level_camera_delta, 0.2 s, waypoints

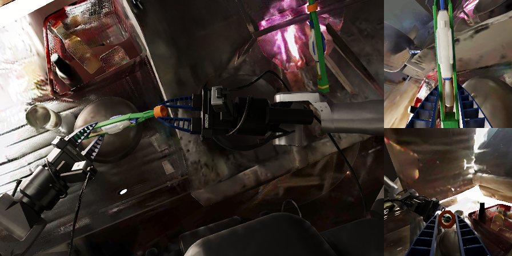R -64 728 188, -100 -7 4, 3 17 98, 27. L -249 850 172, 54 25 80, 49 68 -55, 28. Camera 1001, 0 98 20, 100 0 0

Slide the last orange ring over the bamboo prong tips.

R499503502500500500473 L500500500500500500472
